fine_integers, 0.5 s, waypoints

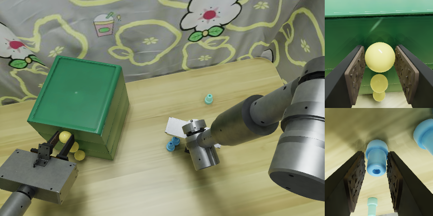R 450 -108 36, 27 -17 -95, 50 86 -1, 22. L 454 249 196, 81 -40 -43, -44 -90 0, 31. Camera 132 64 897, 45 -10 -89, -22 -98 0
44973,-10815,3593,7328,27269,-1332,2205,45444,24867,19613,24017,-5618,15250,3087

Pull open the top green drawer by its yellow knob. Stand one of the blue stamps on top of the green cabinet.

45068,-10647,3627,7349,27267,-1271,992,45444,24867,19613,24017,-5618,15250,2018
